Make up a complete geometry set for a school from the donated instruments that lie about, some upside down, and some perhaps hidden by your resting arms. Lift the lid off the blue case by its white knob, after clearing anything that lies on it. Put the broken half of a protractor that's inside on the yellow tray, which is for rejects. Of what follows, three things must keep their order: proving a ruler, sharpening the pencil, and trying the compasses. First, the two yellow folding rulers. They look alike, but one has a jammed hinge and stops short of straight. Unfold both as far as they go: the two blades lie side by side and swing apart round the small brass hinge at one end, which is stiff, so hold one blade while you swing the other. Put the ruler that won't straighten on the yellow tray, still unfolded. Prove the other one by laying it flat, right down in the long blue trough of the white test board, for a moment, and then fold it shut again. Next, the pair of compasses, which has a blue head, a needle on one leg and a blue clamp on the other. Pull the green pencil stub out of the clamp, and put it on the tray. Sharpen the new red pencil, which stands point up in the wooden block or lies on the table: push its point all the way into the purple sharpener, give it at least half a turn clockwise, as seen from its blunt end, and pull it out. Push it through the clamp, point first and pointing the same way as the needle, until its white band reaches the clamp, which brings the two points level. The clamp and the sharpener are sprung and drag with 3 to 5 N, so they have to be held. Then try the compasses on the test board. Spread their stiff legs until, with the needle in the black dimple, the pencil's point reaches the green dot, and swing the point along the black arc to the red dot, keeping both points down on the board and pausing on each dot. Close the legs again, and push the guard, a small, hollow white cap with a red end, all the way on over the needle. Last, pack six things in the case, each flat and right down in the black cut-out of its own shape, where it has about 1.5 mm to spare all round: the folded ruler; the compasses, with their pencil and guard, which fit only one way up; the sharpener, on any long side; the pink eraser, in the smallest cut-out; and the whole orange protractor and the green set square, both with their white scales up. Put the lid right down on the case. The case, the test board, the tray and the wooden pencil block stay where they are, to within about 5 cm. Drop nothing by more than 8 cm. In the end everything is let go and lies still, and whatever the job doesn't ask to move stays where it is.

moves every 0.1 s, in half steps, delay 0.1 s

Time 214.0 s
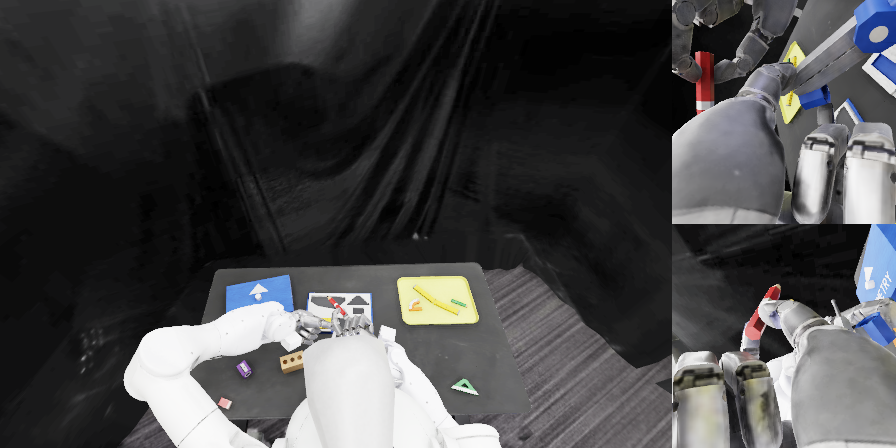C548 R497735373463492593546585526009e580760274 L491754367592527473483593533036e404674315

L473484530484468497490e510464495
L469484529486468497490e511466493
L467486531488470499490e511468491
L467486529490472499490e511470491
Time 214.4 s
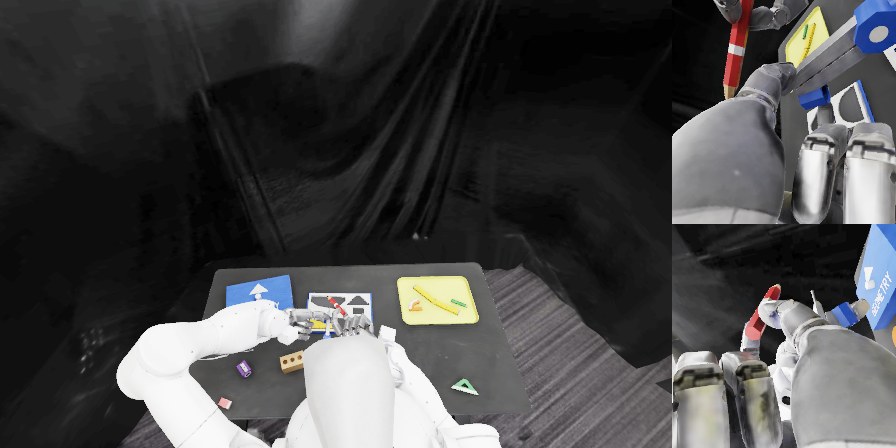C548 R497735373463492593546585526009e580760274 L484750374598522496479597514036e406665314

L465486527490472497490e509472491
L466486525490474497490e507474491
L468488523492476499490e507478491
L470490519494478499490e507480491
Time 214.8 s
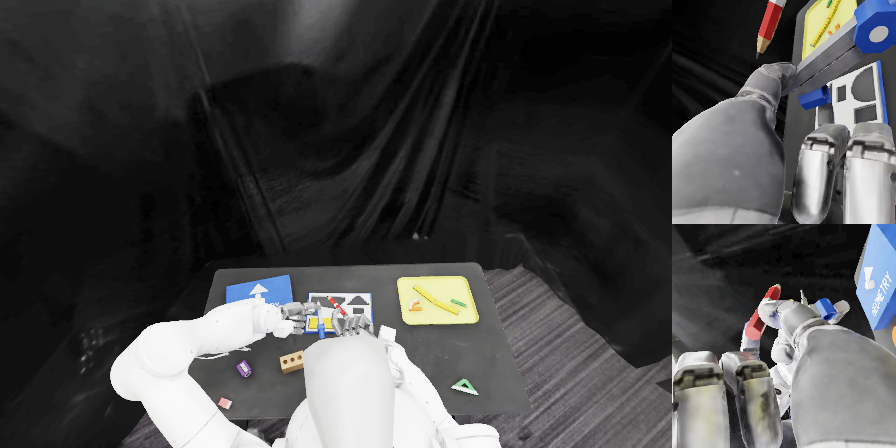C548 R497735373463492593546585526009e580760274 L477747380597520515479598502036e408659312

L472490518496480500490e507482493
L477492514496484500490e505486492
L481494510496488498490e505490494
L485496507498492500490e502492496
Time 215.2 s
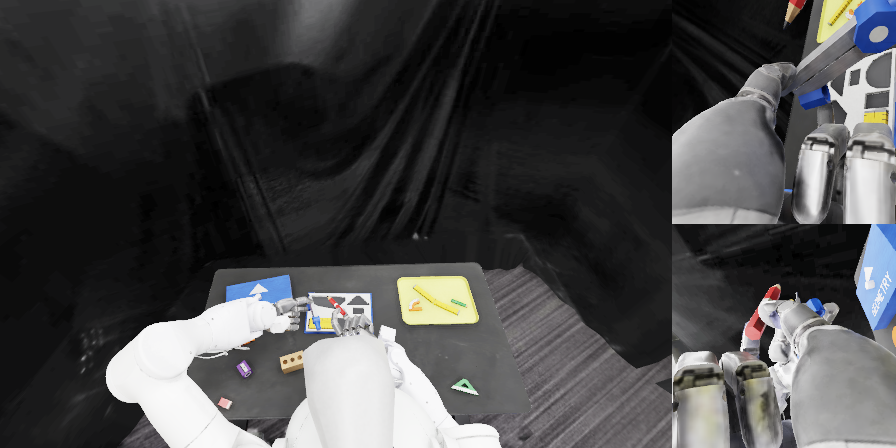C548 R497735373463492593546585526009e580760274 L471745384594520528480598496036e409656310

L492498503e502496498
L498500502e500498500
hold
hold
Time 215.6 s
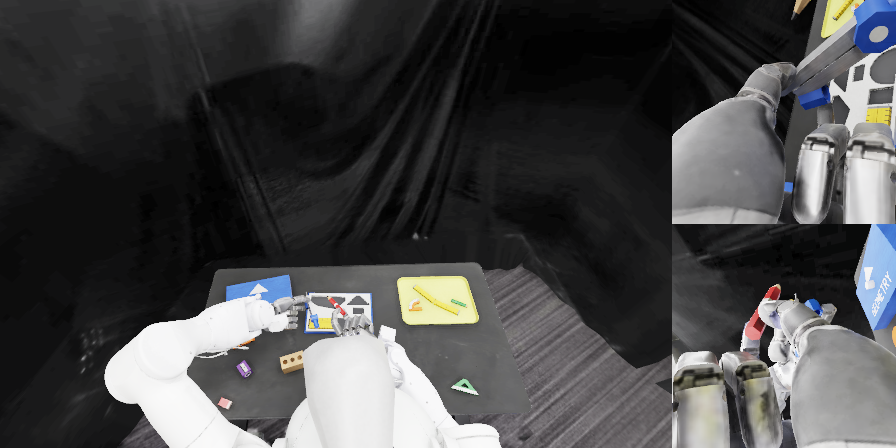C548 R497735373463492593546585526009e581759275 L470745385593520530480598495036e409655310

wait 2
R498502500502500496494e506498505
R498508498507502487494e525492512
R501516494512504475494e546482522
R507522489517506465494e568470530
R517528487524510458494e581456535
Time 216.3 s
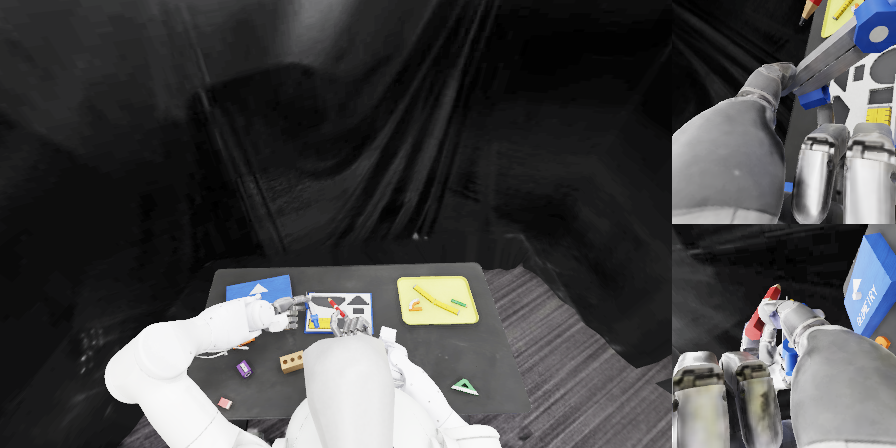C548 R497738372464491593558576530009e588756278 L470745385593520530480598495036e409655310

R531530485530512455494e589442538
R548528482536514453494e593428537
R562522481540514453494e592416530
R574514479542512456494e584408522
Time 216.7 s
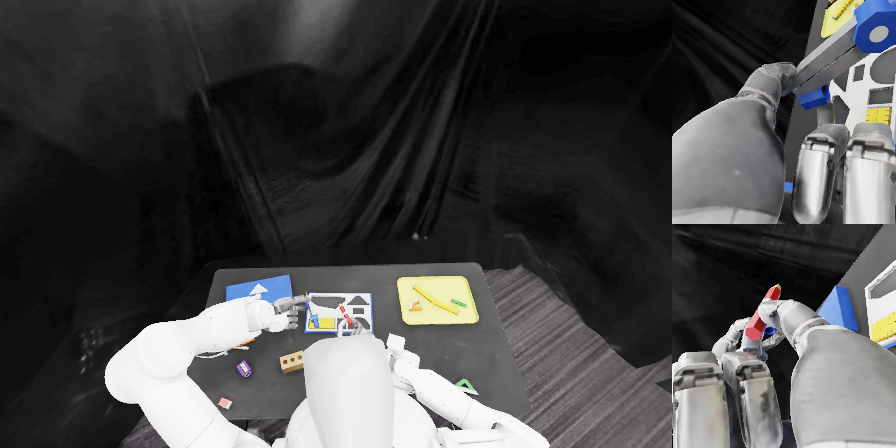C548 R505744369468479593582543538009e606743285 L470745385593520530480598495036e409655310

R583506475544510460494e575404513
R583498471541508466494e564404504
R577492471537506471494e550412499
R567490474530504477494e537426493
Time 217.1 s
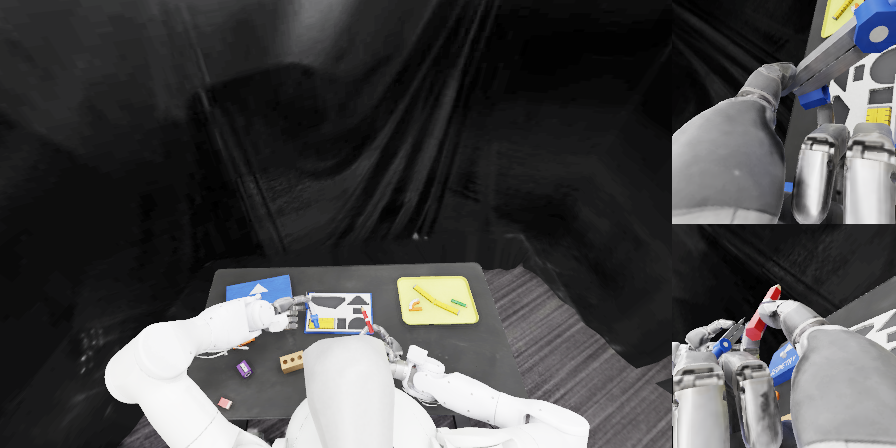C548 R522745363467460585592506539008e621724288 L470745385593520530480598495036e409655310

R550490478522504484494e525444492
R529492487513502491494e514466495
R510498495506500497494e504488498
hold
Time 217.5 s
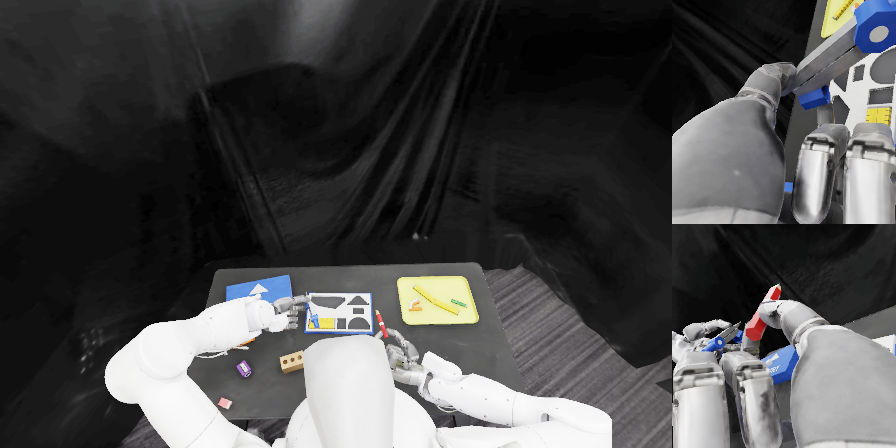C548 R531743359464452580593492537008e626714287 L470745385593520530480598495036e409655310

hold
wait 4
R454526498 L518510502500498500490
R408552496 L534520501
R392558494 L540522500
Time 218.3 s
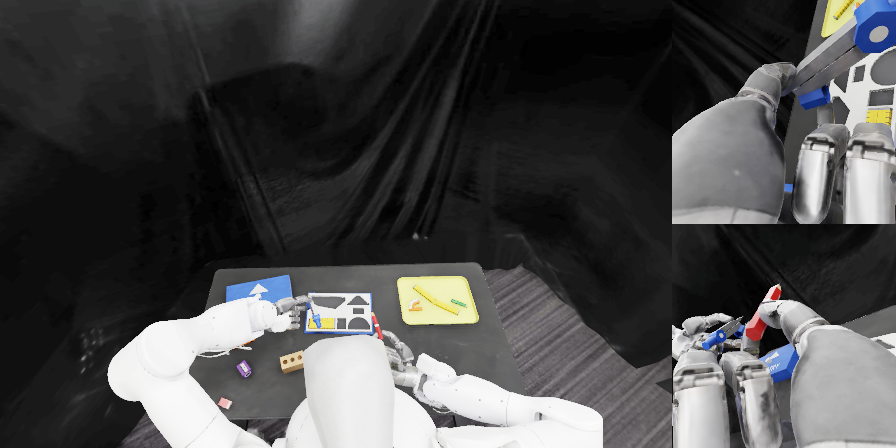C548 R524747359464452580593491537008e623720289 L472746385593520531480598495036e410656311

R392560496 L540522502
R396556497 L540522502
R400554497498498502494 L540522502
R432526520 L540522502500498498490
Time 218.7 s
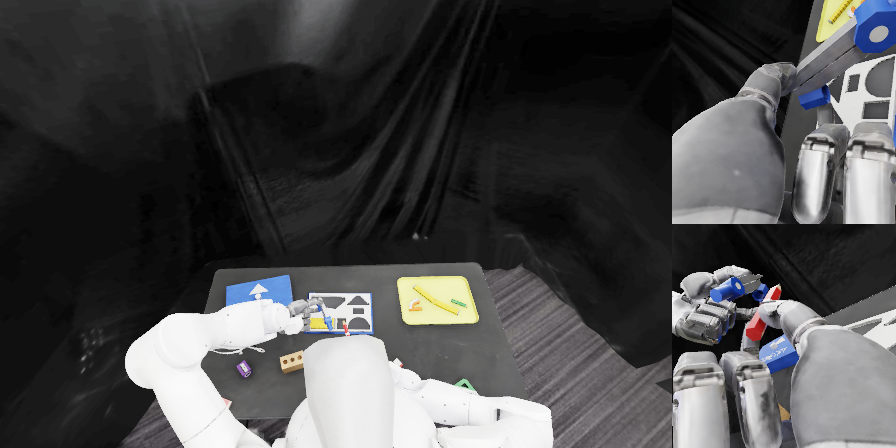C548 R501760358464452580592491537008e609738295 L481751385593520531480598494036e414659317

R464500543 L540522502
R487496529 L522512502
R495498506 L504502500
hold
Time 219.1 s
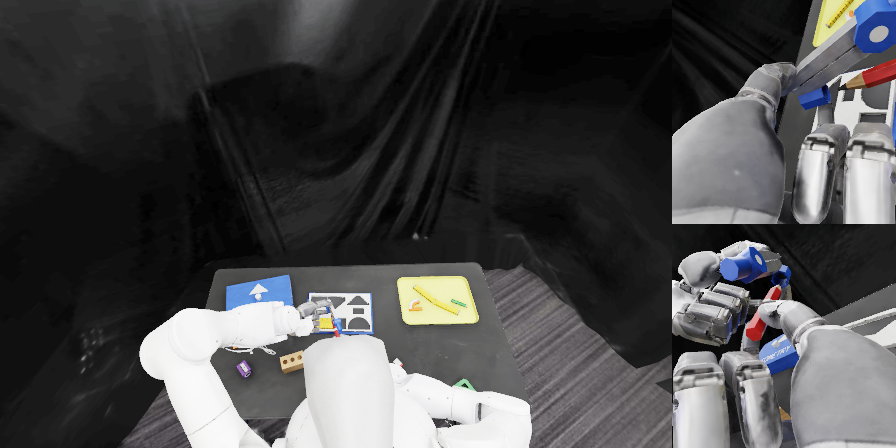C548 R494762363463452580592492538008e601743299 L487754386593520531481598494036e418661321

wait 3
R499500506504500500494
R499500512506498503494
R499498512506498505494
R497498514
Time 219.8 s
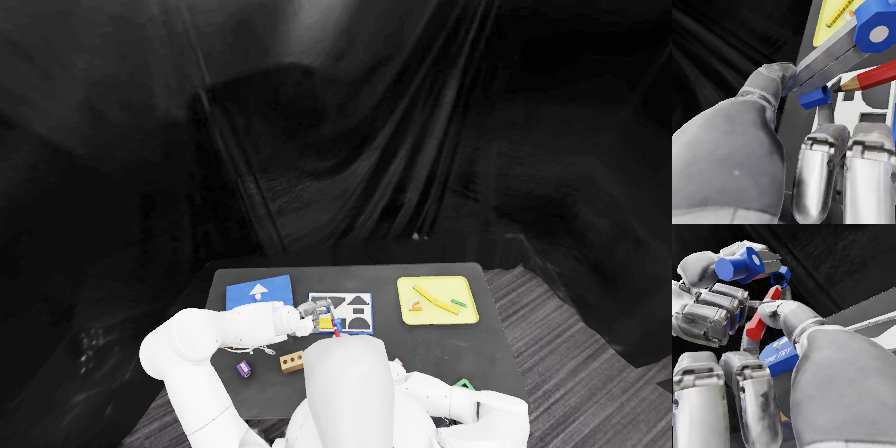C548 R494762364463450578592492538008e600744299 L487754386593520531481598494036e418661321

R497498510
R497498508
R497498508
R497496508
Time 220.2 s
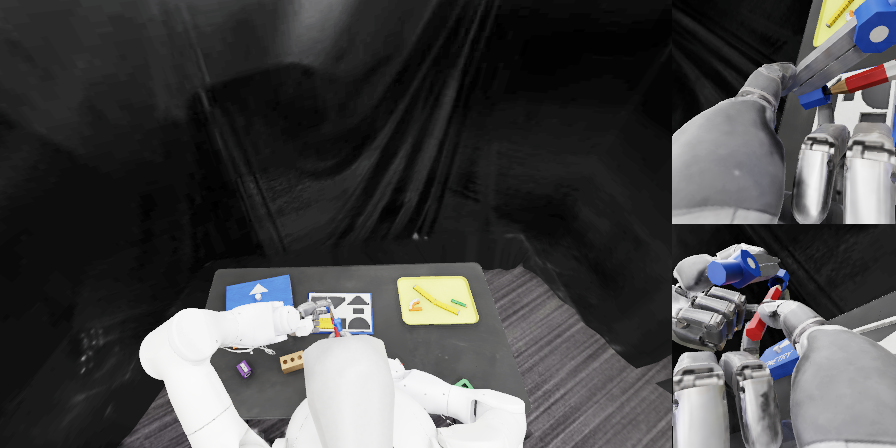C548 R493762367464449578592492538008e599744300 L487754386593520531481598494036e418661321

R497498508
R497498508
R497498508
R499498508
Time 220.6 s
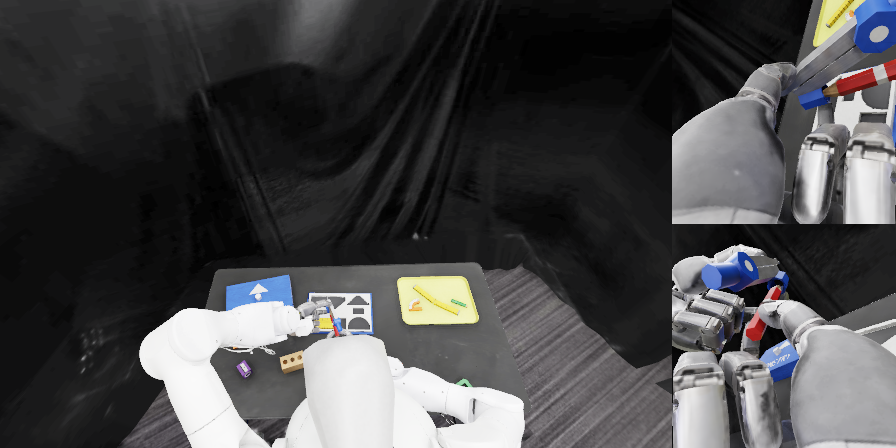C548 R493762368464449578592492538008e598744301 L487754386593520531481598494036e418661321

R499498506
R497498506
R497498506e497494512
R497498506e499494514
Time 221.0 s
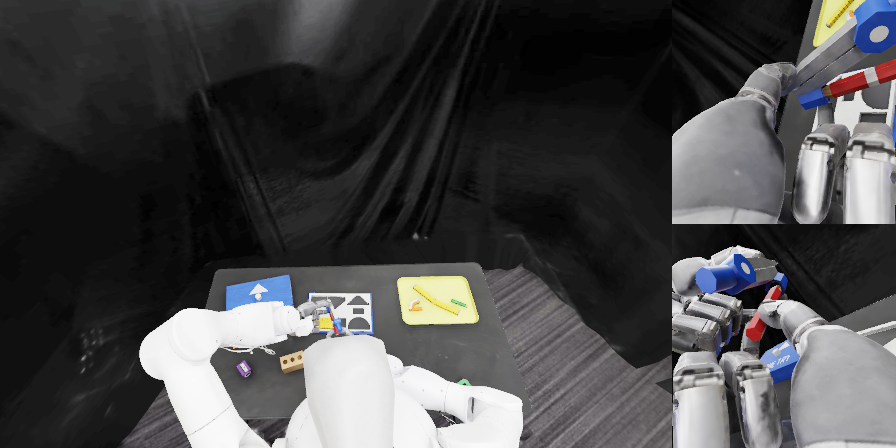C548 R492761370464449578592493538008e597744302 L487754386593520531481598494036e418661321

R499498506
R499498506
R497498506
R497498508
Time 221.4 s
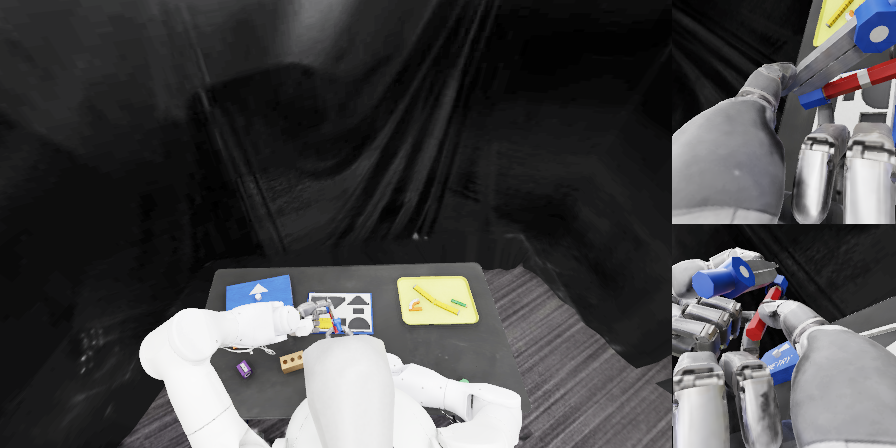C548 R492761371464449578592492538008e597743304 L487754386593520531481598494036e418661321

R499500506
R500500504
hold
hold
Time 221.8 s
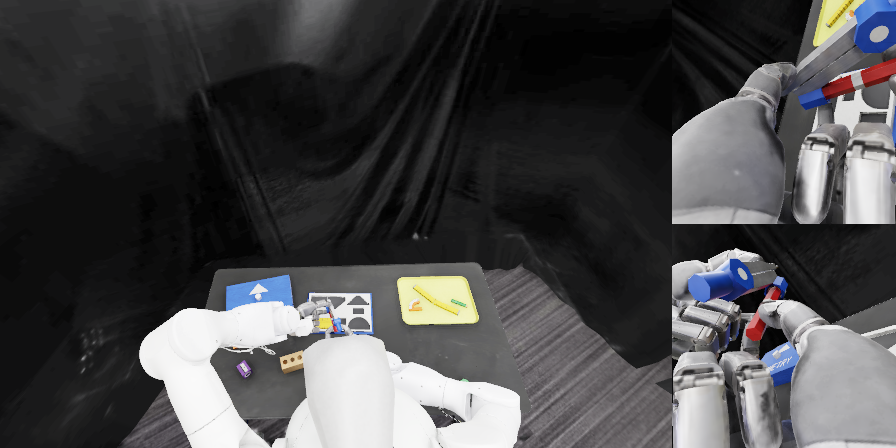C548 R492761372464449578592493538008e596743304 L487754386593520531481598494036e418661321

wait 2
R500500504
R497500508
R497498508
R497498508
R497498508
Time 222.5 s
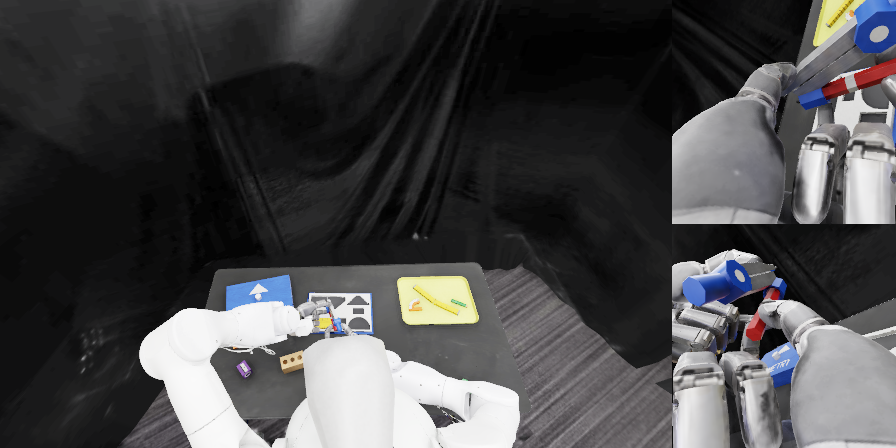C548 R491761373464449578592493538008e596743305 L487754386593520531481598494036e418661321

R497498508
R499500506
R499500506
R497498508
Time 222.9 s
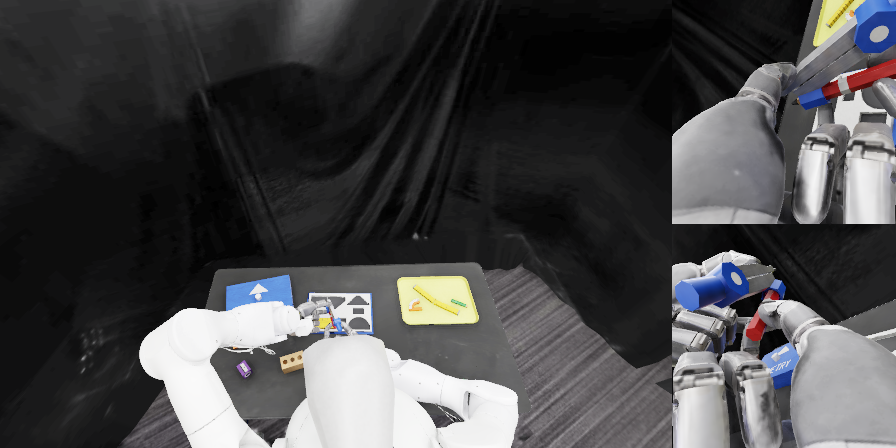C548 R491760374464449578592493538008e595744306 L487754386593519531481598494036e418661321

R497498508
R497498508
R497498508
R499498506
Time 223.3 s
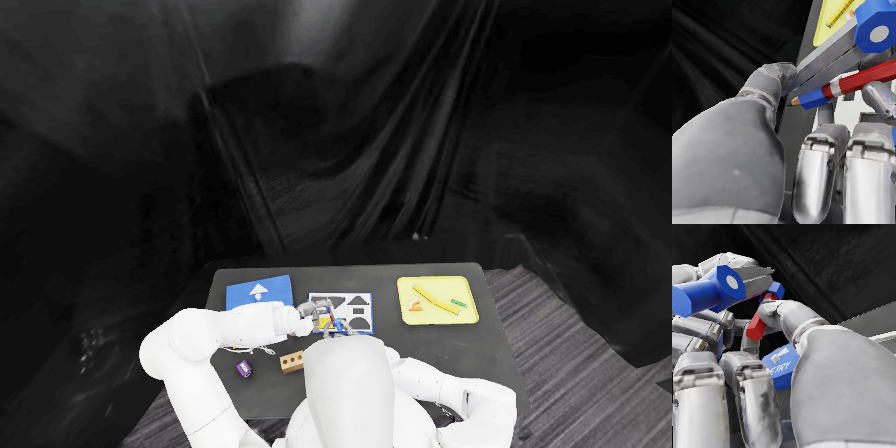C548 R490760376464449578592492538008e594744306 L487754386593519531481598494036e418661321

R499498506
R497498508
R498500504
R500500502
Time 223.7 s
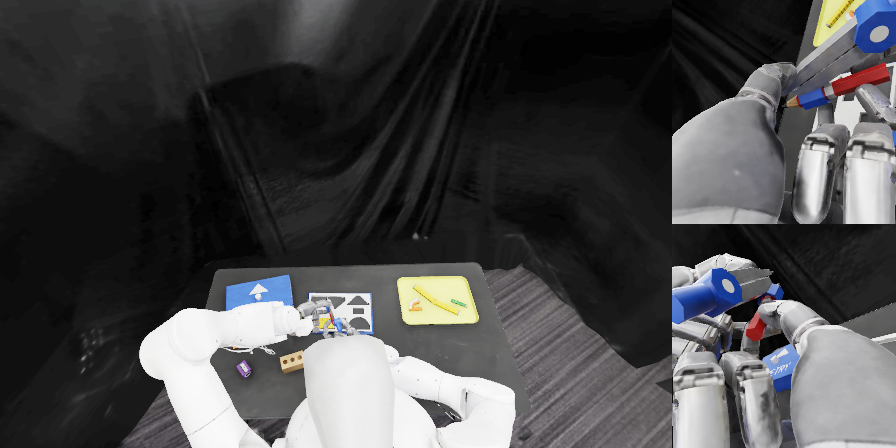C548 R490760377464449578592492538008e594744307 L487754386593519531481598494036e418661321

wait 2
R500500500502500500519
R500500500502500500519
R500500500500500500512
hold
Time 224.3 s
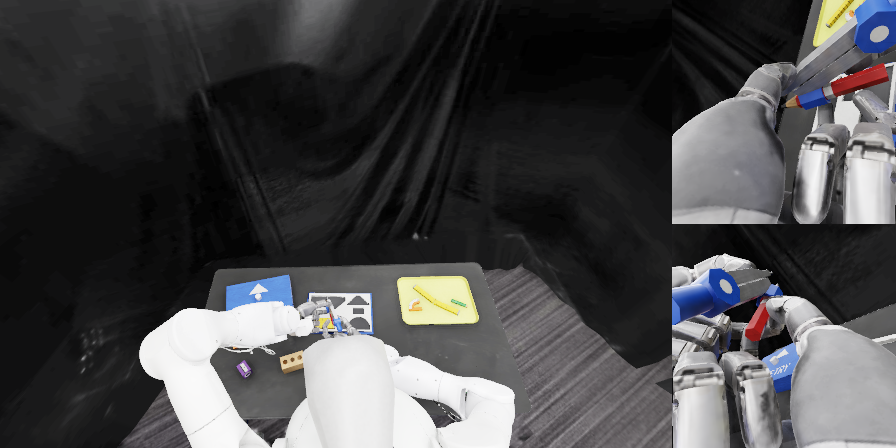C548 R490760377464448578592492538021e594744307 L487754386593520531481598494036e418661321

hold
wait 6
R507508487
R513518471
R515524465
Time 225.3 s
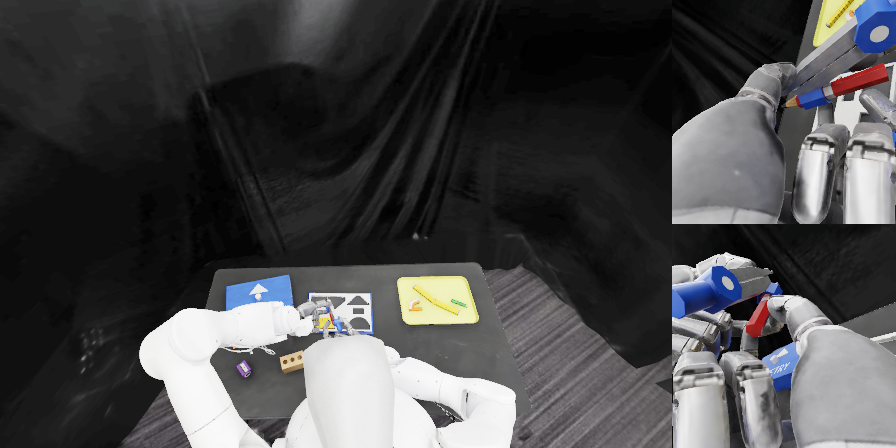C548 R491761375464448577592492538022e595744306 L487754386593520531481598494036e418661321

R515524465
R515522467
R515522469
R508512483
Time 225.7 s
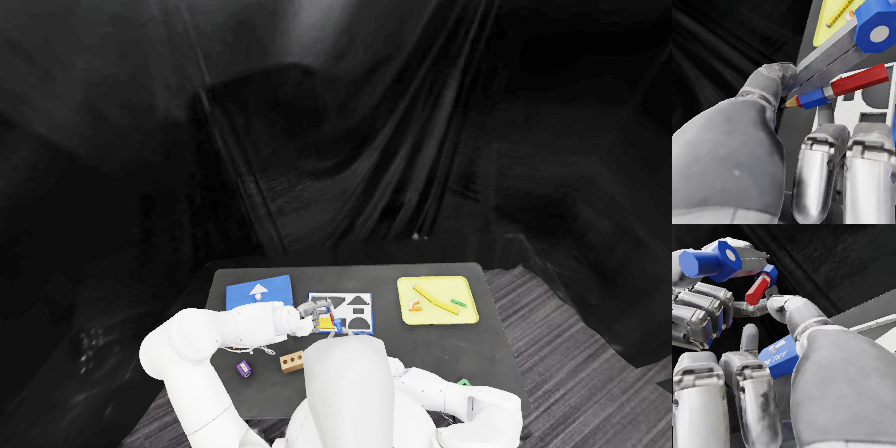C548 R494766368464448577592492538022e597744302 L487754386593520531481598494036e418661321

R500502496
hold
hold
R511478493525486488514
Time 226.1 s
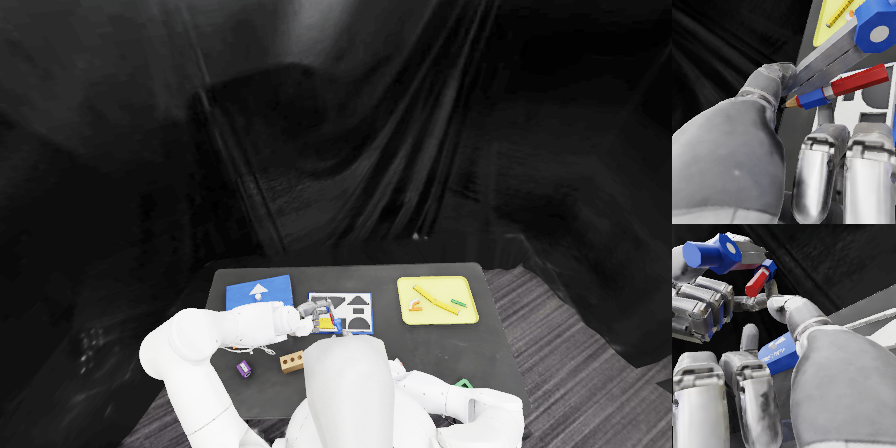C548 R495767367464448577592492538022e598743302 L487754386593520531481598494036e418661321

R521456486550474476514
R527456486557474473506
R526458484557474473500
R528462484557476473500
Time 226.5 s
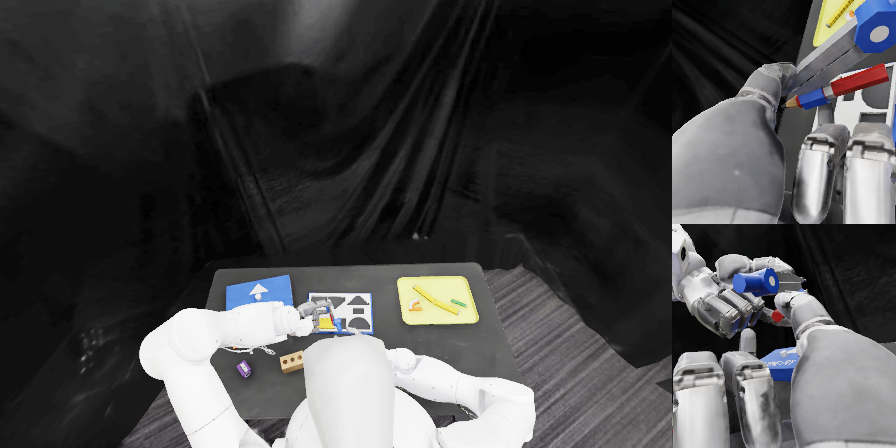C548 R498760364445435553583467545035e603737305 L487754386593520531481598494036e418661321

R530466485559478473500e530440529
R529472487558480475500e525438530
R529474491560482475500
R529478493562482476500
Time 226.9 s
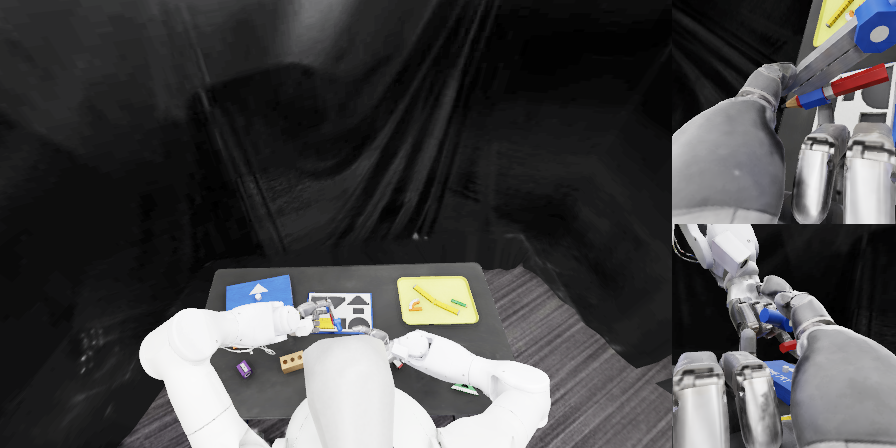C548 R504753361426434510565433535035e610725311 L487754386593520531481598494036e418661321

R529480495562484478500
R526482496562486480500
R522484498562484481500e511454513
R520488500564484484500e509454515
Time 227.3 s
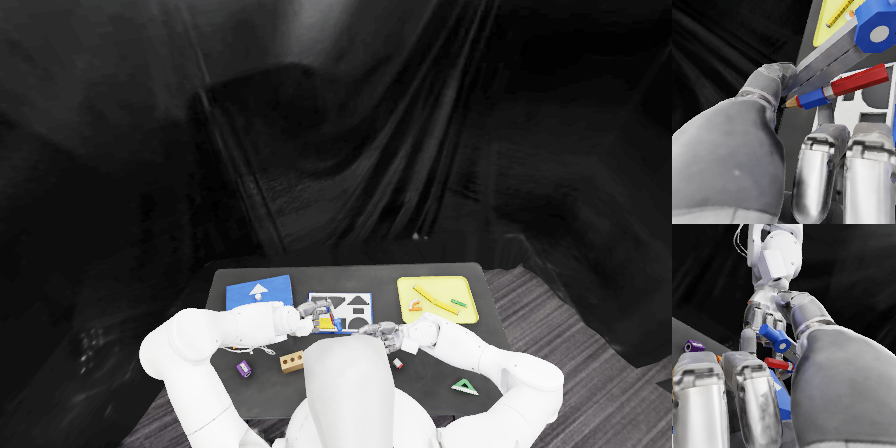C548 R511748359416456468546411500035e614716312 L487754386593520531481598494036e418661321

R520488502566486484500
R518490506564486486500
R513490507563484488500
R509492507565484488500
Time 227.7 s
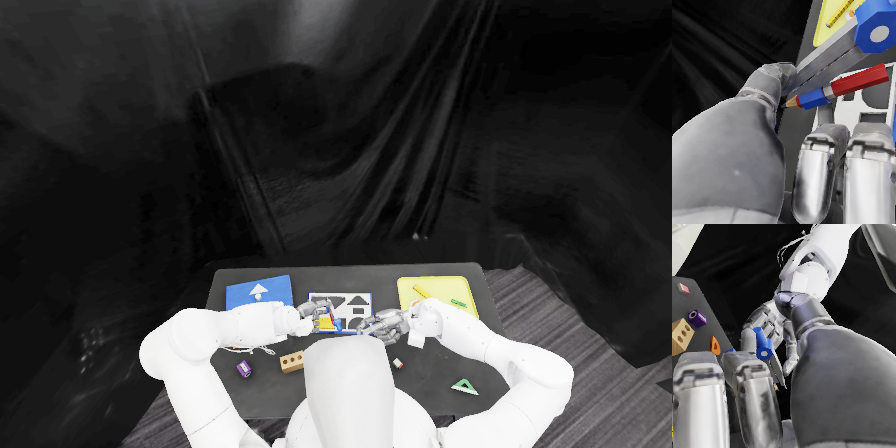C548 R515746359418489443538416461035e616709314 L487754386593520531481598494036e418661321

R507492511565484488500
R503494512565482490500
R501492512565482492500
R497494512563482492500
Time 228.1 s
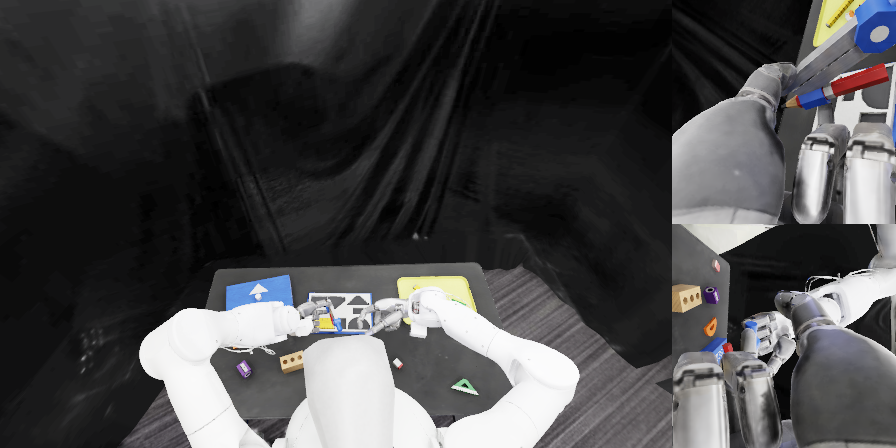C548 R516745362427528437539442429035e616707314 L487754386593520531481598494036e418661321

R495494514563480492500
R489494515565476492500
R487494515563476492500
R483494514561476491500 L507498495526514504490
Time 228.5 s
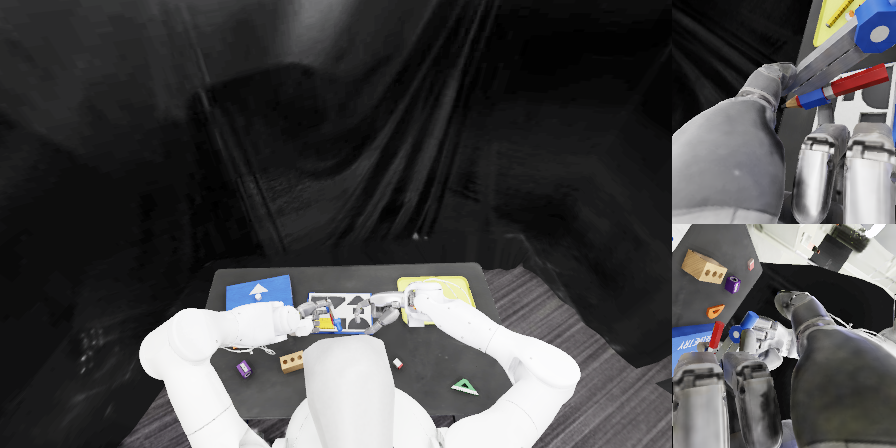C548 R515744365440561448550478416035e615705315 L487754386593520531481598494036e418661321

R481494514563474492500 L511496489549528508490
R479494514561472489500 L511498485553530509490
R477496514559472487500 L511498485556530507490
R475496514561470487500 L511498485556532507490
